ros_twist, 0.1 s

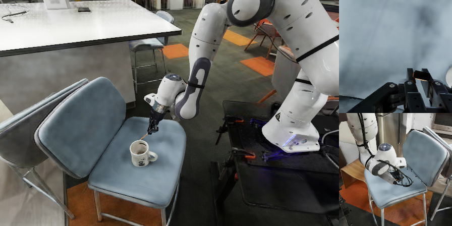R 601 -54 70, 32 10 -94, -26 97 1, 17. Camera 468 526 750, 4 -74 -68, -99 -9 4

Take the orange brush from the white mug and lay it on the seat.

twist: {linear: {x: -0.027, y: -0.009, z: -0.056}, angular: {x: 0.01, y: -0.01, z: 0.03}}
gripper: {position: 0.000}
